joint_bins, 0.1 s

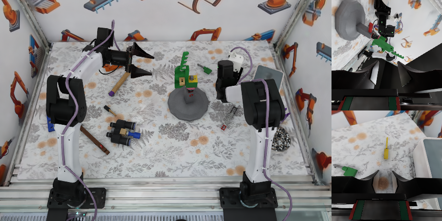R joints 9 124 66 29 31 14, 534 -308 21, 81 -41 -42, -42 -90 6, 40. L joints -10 129 106 -30 74 -68, 444 51 211, 1 -98 -20, 52 -17 84, 59. Camera -177 -3 948, 50 -1 -87, 0 -100 1

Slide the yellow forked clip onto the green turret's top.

128 128 128 128 128 128 109 128 128 128 128 128 128 166
